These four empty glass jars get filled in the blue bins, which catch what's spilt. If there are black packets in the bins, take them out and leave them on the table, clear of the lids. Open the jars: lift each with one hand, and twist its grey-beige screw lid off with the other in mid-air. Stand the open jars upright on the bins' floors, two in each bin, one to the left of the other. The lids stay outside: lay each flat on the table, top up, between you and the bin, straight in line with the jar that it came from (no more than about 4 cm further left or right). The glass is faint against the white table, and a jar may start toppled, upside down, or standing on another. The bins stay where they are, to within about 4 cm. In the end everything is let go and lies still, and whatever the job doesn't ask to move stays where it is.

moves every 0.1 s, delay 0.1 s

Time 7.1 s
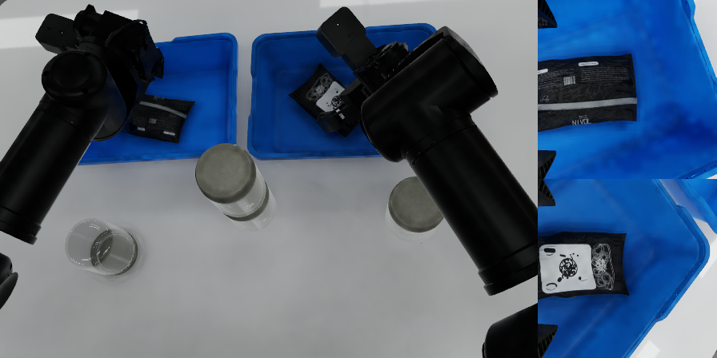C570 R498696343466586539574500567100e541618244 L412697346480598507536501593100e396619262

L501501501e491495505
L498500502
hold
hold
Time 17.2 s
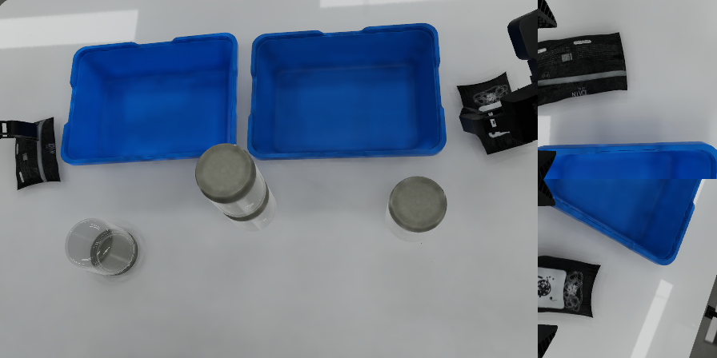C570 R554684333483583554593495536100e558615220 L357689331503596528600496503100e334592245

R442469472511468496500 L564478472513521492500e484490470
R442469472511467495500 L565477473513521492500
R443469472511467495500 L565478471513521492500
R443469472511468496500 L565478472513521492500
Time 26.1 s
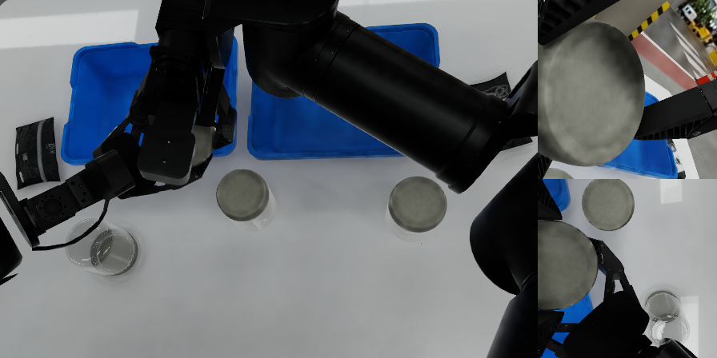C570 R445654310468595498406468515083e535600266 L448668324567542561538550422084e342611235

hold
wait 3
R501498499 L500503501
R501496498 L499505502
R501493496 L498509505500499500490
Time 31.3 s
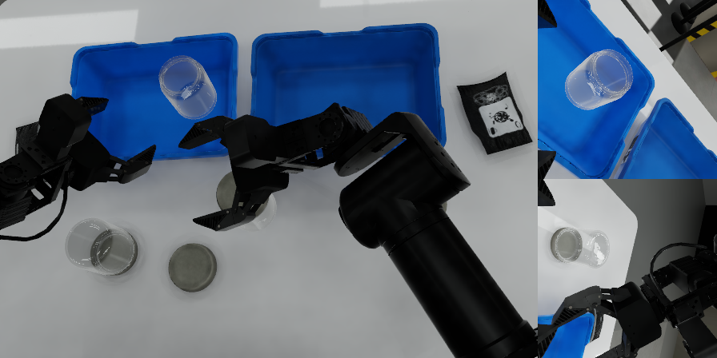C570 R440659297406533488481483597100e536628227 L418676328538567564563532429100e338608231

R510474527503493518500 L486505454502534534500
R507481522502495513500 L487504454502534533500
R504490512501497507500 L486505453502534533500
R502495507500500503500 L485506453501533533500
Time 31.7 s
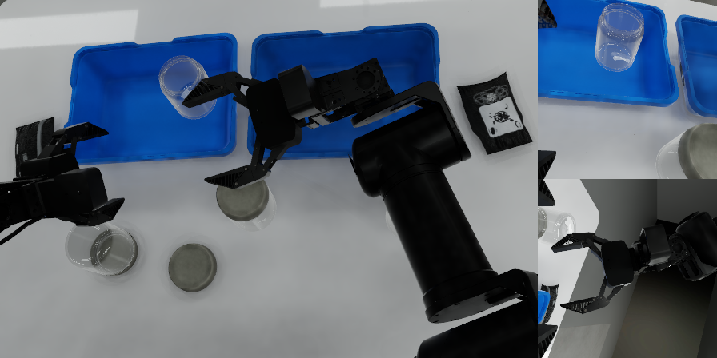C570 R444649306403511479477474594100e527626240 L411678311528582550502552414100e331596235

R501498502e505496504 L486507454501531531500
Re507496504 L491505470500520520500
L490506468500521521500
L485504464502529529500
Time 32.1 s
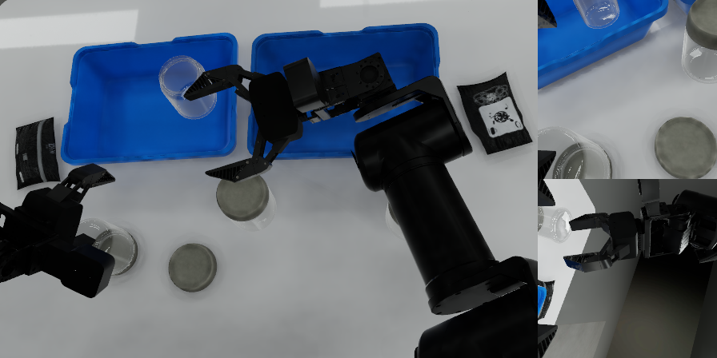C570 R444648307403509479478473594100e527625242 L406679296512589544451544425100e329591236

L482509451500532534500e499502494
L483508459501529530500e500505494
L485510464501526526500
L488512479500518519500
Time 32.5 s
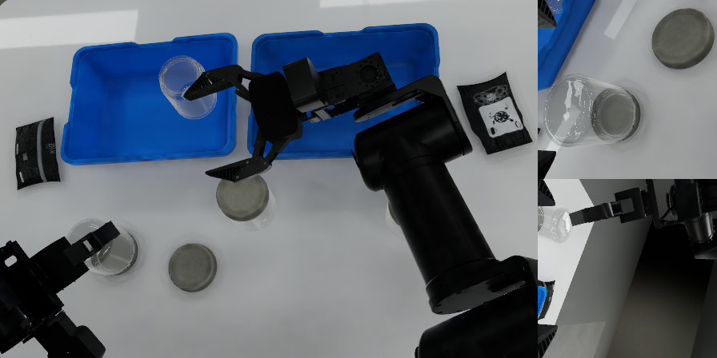C570 R444648307403509479478473594100e528625243 L400681280491589546411514456100e329592235

Re505496503 L492514490500511512500
Re505496504 L495512502501505505500
L496513504
L498509504
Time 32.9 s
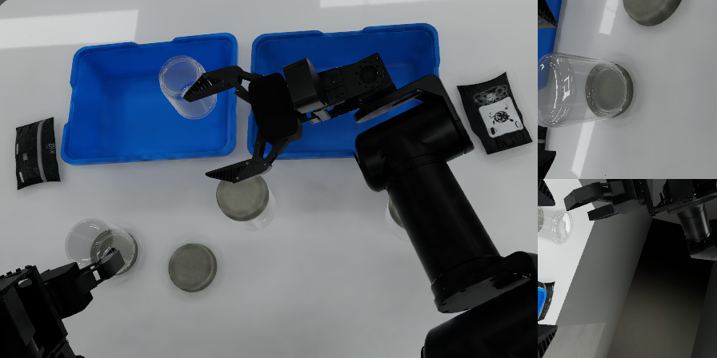C570 R444648307403509479477473594100e529624243 L397685277485587548405500470100e330593236

L499505503
L500502501
hold
hold
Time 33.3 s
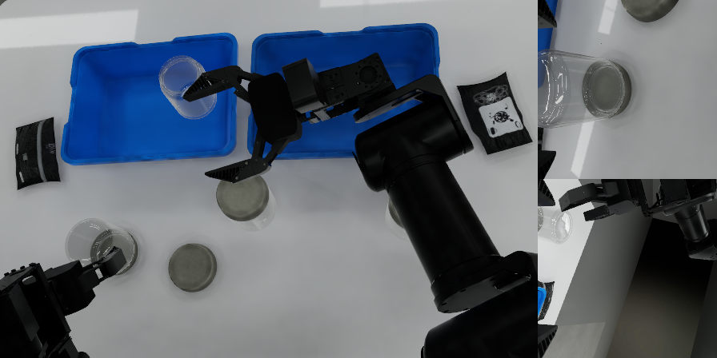C570 R444648307403509479477473594100e529624243 L397688278485587547405500470100e331594237

hold
hold
L499506505
L498512508
L494524517
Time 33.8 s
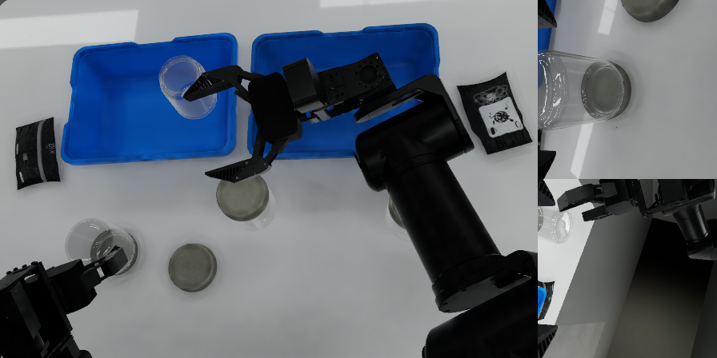C570 R444648307403509479477473594100e529624243 L397689279485587547405500470100e331595237

L493533523
L491531522
L493525518
L495515510500499501460
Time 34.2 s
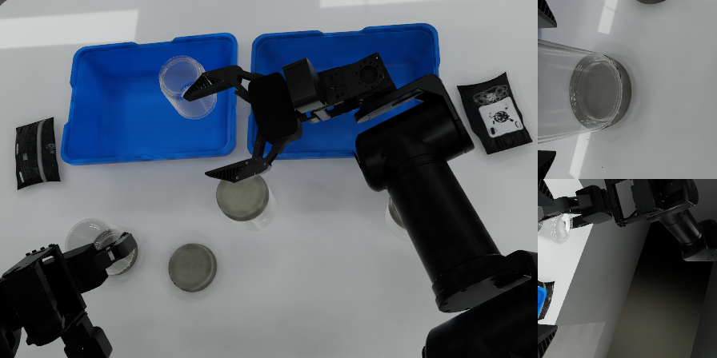C570 R444648307403509479477473594100e529624243 L395699286486587548405501470100e334598240

L498506505500500501460
L500502500499500500460
L499501500500500500460
L499500500500500500460
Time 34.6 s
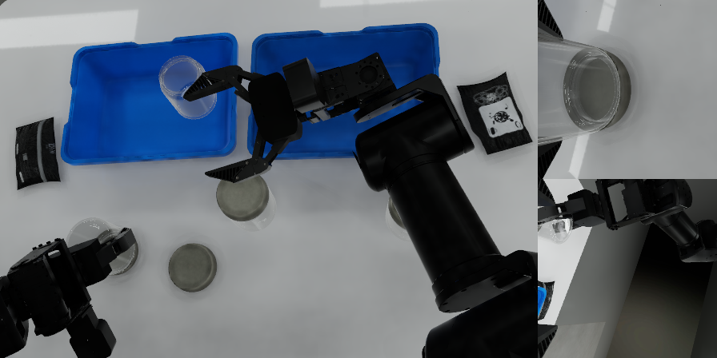C570 R444648307403509479477473594100e529624243 L394703288485587547405500469084e336599241

L500500500500500500460
L500500500500500500460
hold
L500496500
L500493500
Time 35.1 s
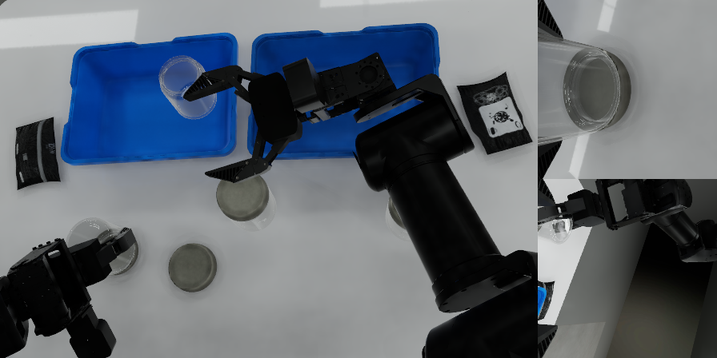C570 R444648307403509479477473594100e529624243 L394703288485587547405500469084e335599241

L500482501
L501473501
L504466503500500497490
L506465505500500494490
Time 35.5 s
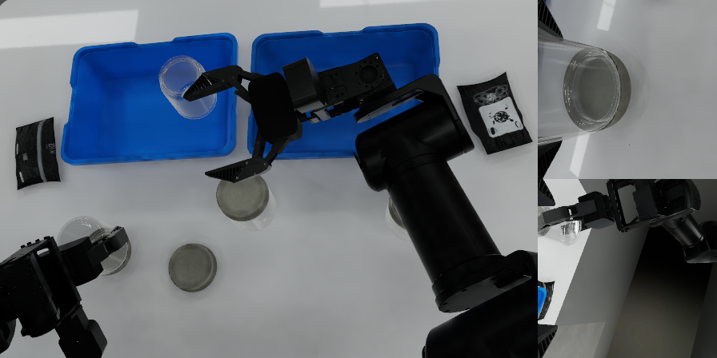C570 R444648307403509479477473594100e529624243 L393698288484587547405499469084e333596240

L510467508500499487490
L514470509499498481490
L516474512498497475490
L520476515498497470490
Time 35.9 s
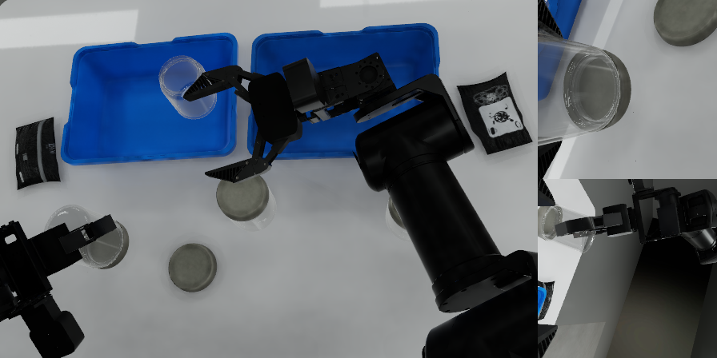C570 R444648307403509479477473594100e529624243 L398685289504590543408520467084e326586234

L519478517498496468490
L518480517498496467490
L516481517498496467490
L516482517497496468490
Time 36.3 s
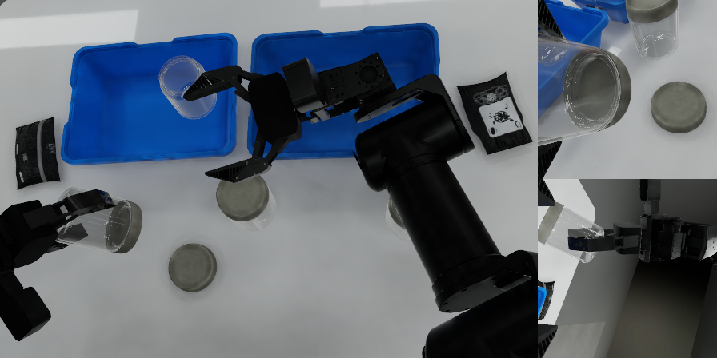C570 R444648307403509479477473594100e529624243 L408677294544580541429559461084e322578228

L516483517497497468490
L517483516497497468490
L516484515496496468490
L517485514496497467490
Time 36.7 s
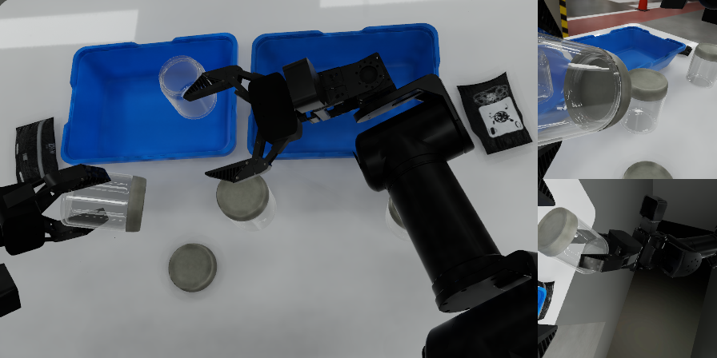C570 R444648307403509479477473594100e529624243 L416669300575552540467583455084e324580230

L517487513496497468490e518536519
L517488513495497468490e523542518
L517486513496496468490
L516488513496496471490
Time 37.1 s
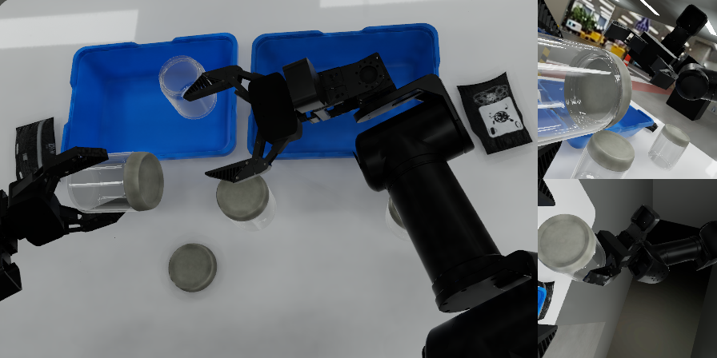C570 R444648307403509479477473594100e529624243 L424661304590513542511586450084e331593238

L513490510496498476490
L511491510497498479490
L508493509499498484490
L508496505499499488490
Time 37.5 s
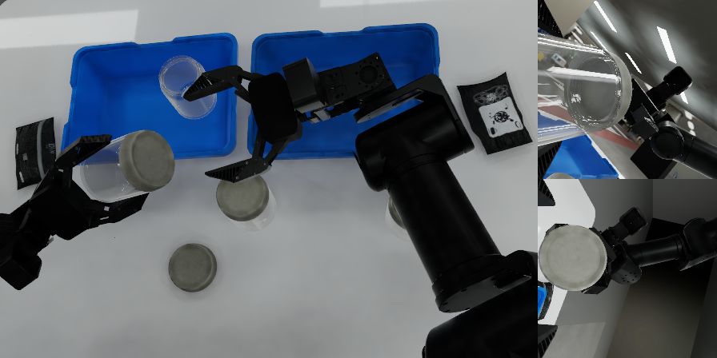C570 R444648307403509479477473594100e529624243 L430656308588483545541575448084e344606246

L504497504499499492490
L503498503499499496490
L501499502
hold
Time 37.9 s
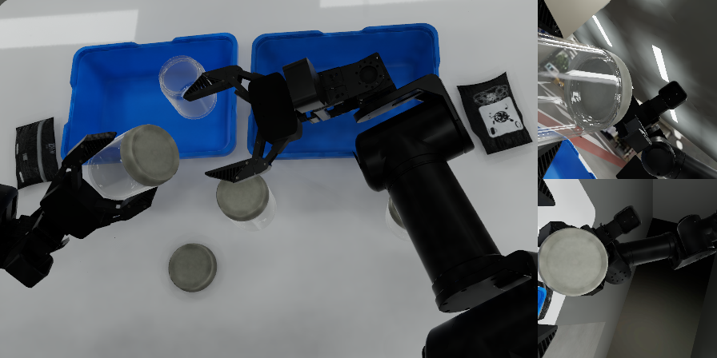C570 R444648307403509479477473594100e529624243 L431656309585476546548570447084e350611248

hold
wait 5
R494501498
R489501497
R477503492
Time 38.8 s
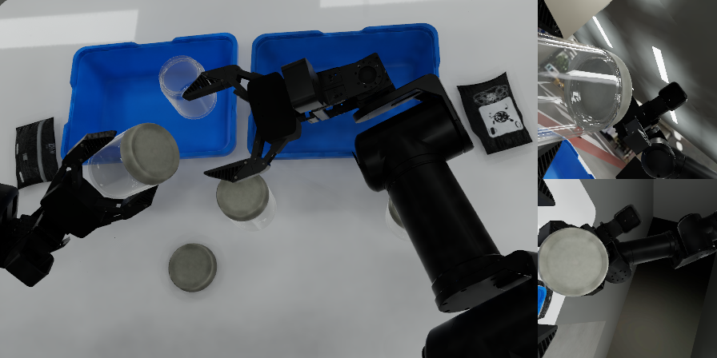C570 R443648307403509480478473594100e529624243 L432655310585475546549570447084e350611248

R468505489
R471504489
R480503491
R490502495
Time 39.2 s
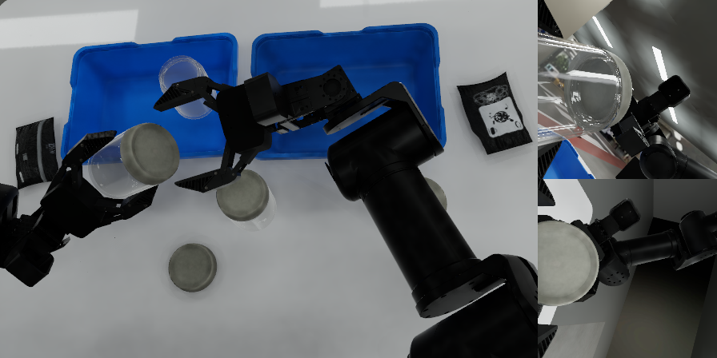C570 R434649304403509479478473594100e526626242 L432655310585475546549570447084e350611248

R495501496
R498501499499499501460
R498501499499499501460e502497504
R498501499500500500460e505497504 L499500499500500500517
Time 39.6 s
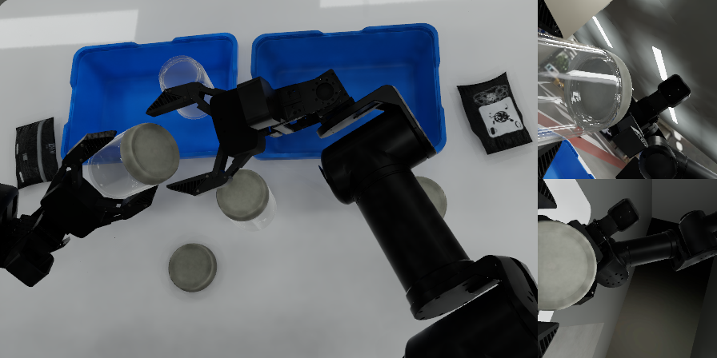C570 R431649303403508479477473594090e525626242 L432655310585475547549570447084e350611248

R500501499501500499460 L499500499500500500517
R501502500501501497460 L502501501499498500515
R503500503502503496460 L503504505499494501509
R507500506506507490460 L509507510495488502500
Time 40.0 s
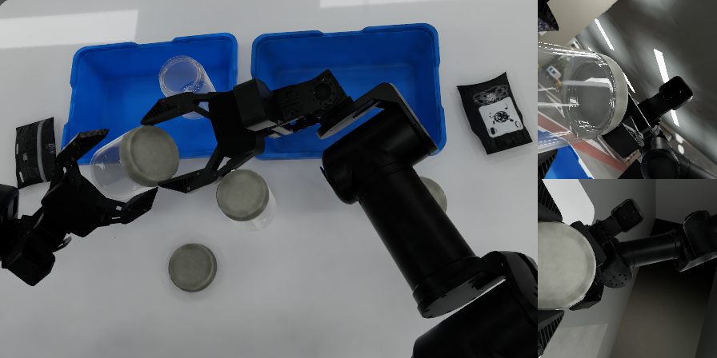C570 R432650304403512480477473594081e528625242 L432655311584475549551569448098e349611247

R509501508509510485490 L513509514492482502500
R511500508511513480490 L518509514487479501500
R511501508512514478490 L520509515484477499500
R510501507513514477490 L521508514481477498500
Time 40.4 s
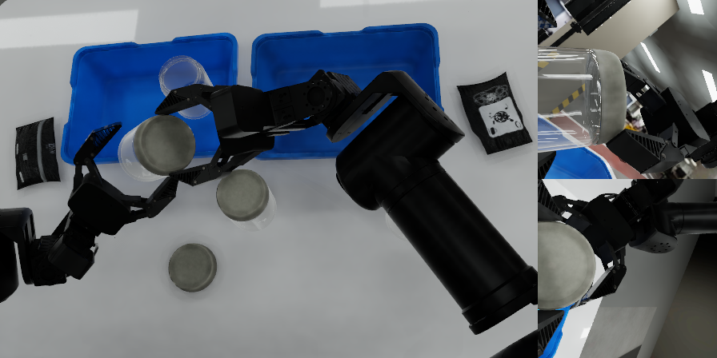C570 R437653309408538500486467593081e540622236 L436659319567486573562564455100e346612241

R508503507513513477490 L520510514478478497500
R505503504511511481490 L518508511479483496500e510513493
R502503503509509484490 L516508510480487496500e512512496
R500501502507506489490 L509506508486492497500
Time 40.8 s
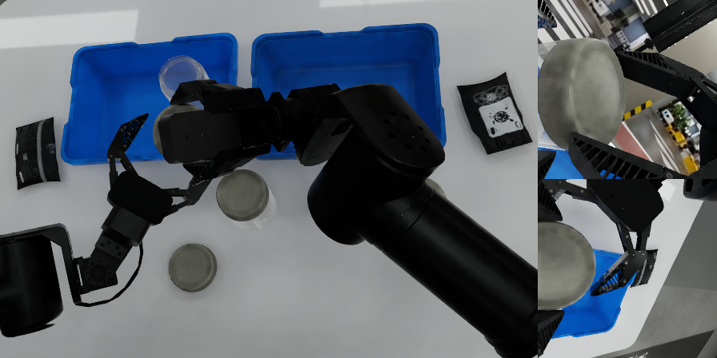C570 R442656314427563525492455589081e546620234 L443664325542510590577548459100e348615238

R497500499504503494490 L507501505493496498500
R496500497 L502503502497498500500
R496500497
R496499498 L499501499
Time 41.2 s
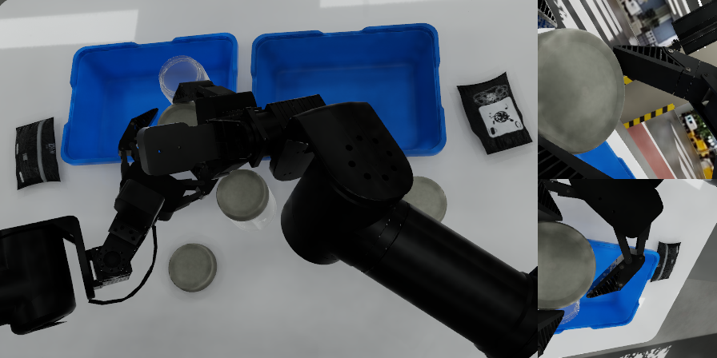C570 R443656315434568532493452587081e546620234 L445665327537518591581542459100e350617239

R496500498 L499501499
R497500498 L499502500
R497500498 L498502500
R498500499 L499502500
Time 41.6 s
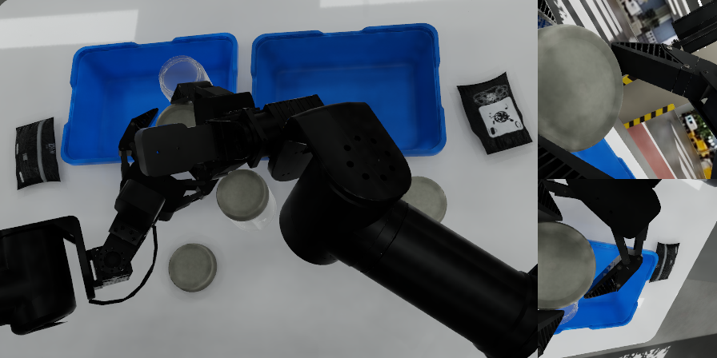C570 R442656314434568532493452587081e546620235 L445665327537518591581542459100e350617239

hold
hold
hold
hold
L500500500500500500460
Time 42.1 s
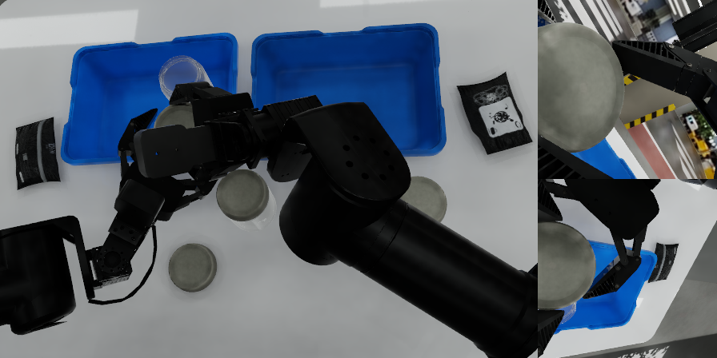C570 R442656314434568532492451587081e546620235 L445665327537518591581542459100e350617239

L500500500500500500460
L500500500500500500460
L500500500500500500460
R500500500501495497490 L501500499499502501460
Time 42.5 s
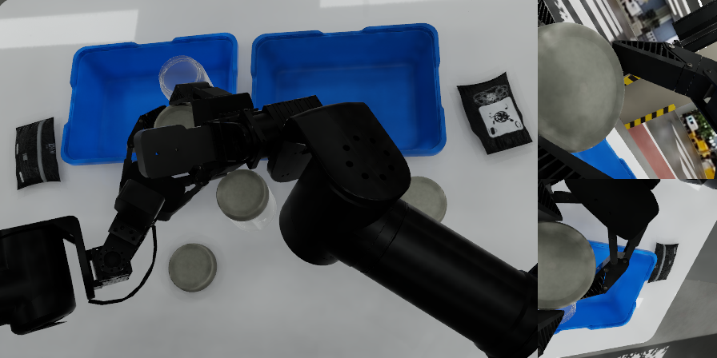C570 R442656314433568532492451587081e546619235 L445665327537518591581542459084e350617239

R500500499503490495490 L502501499498505502460
R501500499506479489490 L503501499497510505460
R501501497507470484490 L503502498497514508490
R501500499509466482490 L503500498497516509490
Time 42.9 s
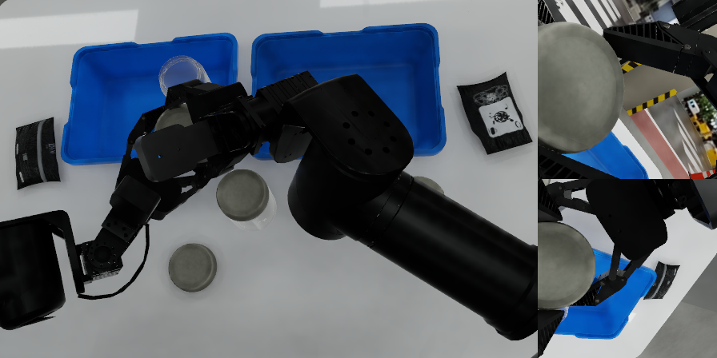C570 R442657313435572524475449583081e547616240 L446666326543522588576543452084e348615239

R502500500509465482490 L502500498496516509490
R502500500509465482490 L501500498496516509490
R502499501509465481490 L501500499497516508490
R503498501509469483490 L501500499497514507490
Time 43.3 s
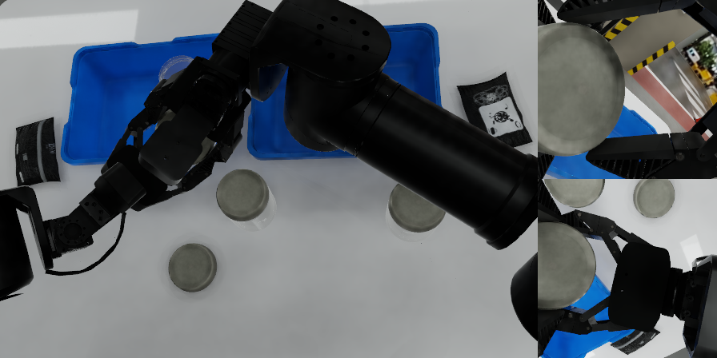C570 R443657312451587502423456545081e542605258 L448668324560535572554549431084e342607243

R503497502507474486490 L501499500498513507490
R504495501504485491490 L502497500499508504490
R503492499502493495490 L500497501500503502490
R503492496501498498490
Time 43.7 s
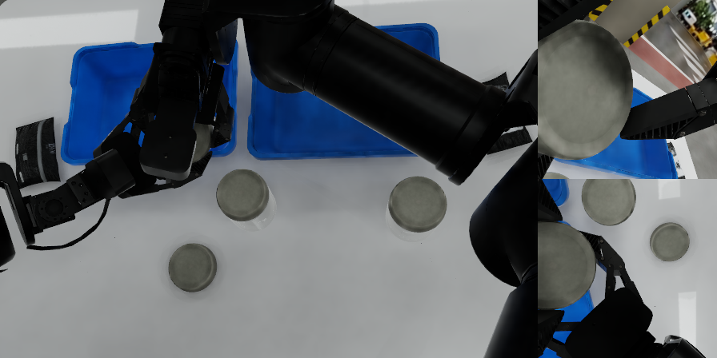C570 R444656311465594497407466516081e535598268 L448668324567541562540550423084e340602245

R503492497
R502495498 L501498500
R502498499 L501497501
L501497501
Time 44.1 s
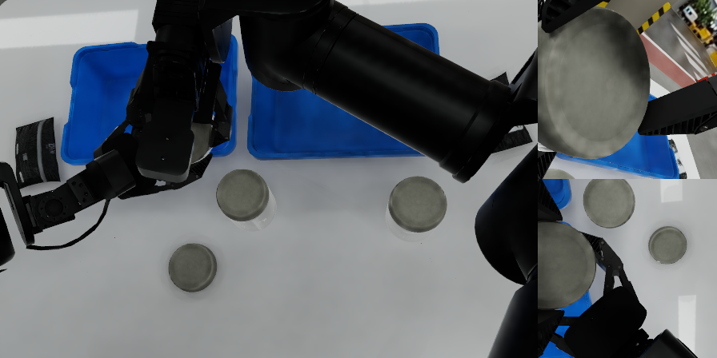C570 R444652310467594497406467513081e536597268 L448668324567542561539550422084e340602245

R502501500 L501497501
L500498501
hold
hold
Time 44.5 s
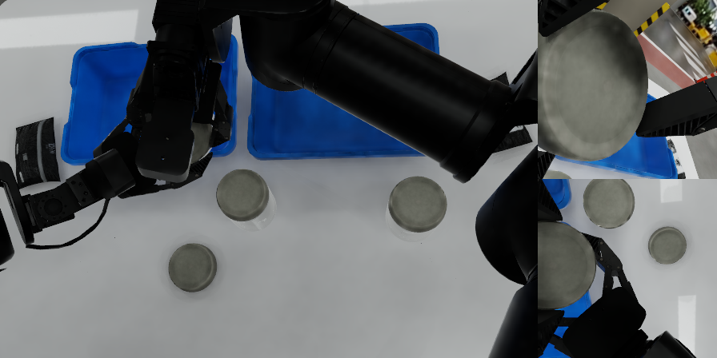C570 R445652310467594497406468514081e536597268 L448668324567542561539550423084e340602245

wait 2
R501500499 L500502501
R501498498 L499504502
R501495497 L496510506500499499490
R501493496 L493514509499498499490
R500494495499501500490 L478515518494490496490
R499495493499502500490 L466511527491483492490
